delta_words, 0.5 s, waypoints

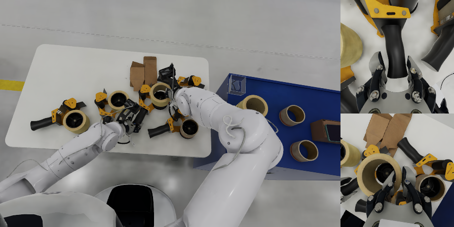R 60 808 415, -30 75 58, 89 1 45, 16. L -92 896 274, 44 76 48, 82 -12 -57, 54. Camera 934, 7 94 34, 100 -8 0

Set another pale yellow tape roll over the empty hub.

R left 1 down 40 tipaway 0 open 16 L right 0 tipaway 0 close 41
